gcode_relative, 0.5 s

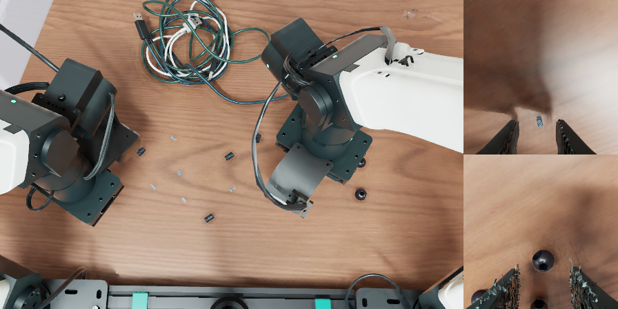R 206 -111 32, -1 0 -100, 51 86 0, 34. L 147 193 26, -1 1 -100, -53 -85 0, 28. Camera -8 -9 685, 32 2 -95, 3 -100 -1

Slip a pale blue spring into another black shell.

T1 G91 G1 X0.0 Y0.0 Z0.0 A0.0 B0.0 C0.0 S34.9
T2 G91 G1 X-0.4 Y-0.5 Z0.8
